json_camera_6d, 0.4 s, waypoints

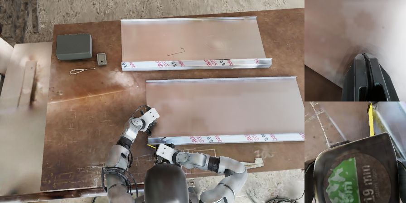R 33 240 1084, -64 3 77, 40 -84 36, 72. L 12 100 1162, 58 -2 81, 53 77 -35, 0. Camera 1126, 0 -38 -93
{"right": {"position": [0.033, 0.240, 1.084], "rotation": [-0.656, -0.538, -0.529, 0.399, -0.843, 0.362], "gripper": 0.072}, "left": {"position": [0.012, 0.100, 1.162], "rotation": [0.621, -0.633, -0.462, 0.525, 0.774, -0.353], "gripper": 0.000}}

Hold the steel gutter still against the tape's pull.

{"right": {"position": [0.033, 0.240, 1.084], "rotation": [-0.656, -0.538, -0.529, 0.399, -0.843, 0.361], "gripper": 0.031}, "left": {"position": [0.001, 0.122, 1.177], "rotation": [0.637, -0.670, -0.382, 0.550, 0.742, -0.384], "gripper": 0.000}}
